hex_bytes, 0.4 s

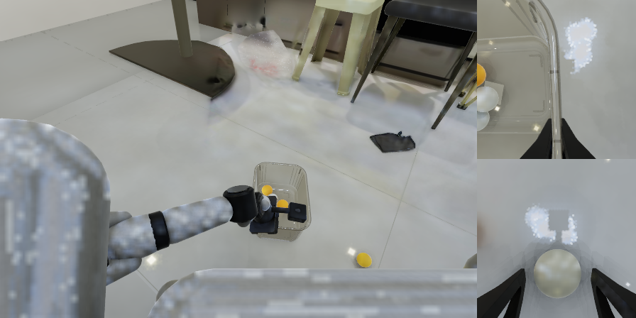R 627 715 102, -1 94 34, 100 1 -1, 59. L 96 626 329, 35 94 4, -15 10 -98, 7. Base. Camera 744, 0 72 69, 100 0 0

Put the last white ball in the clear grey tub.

8097E489D8008117FA7CF800800800800800800F91800800800
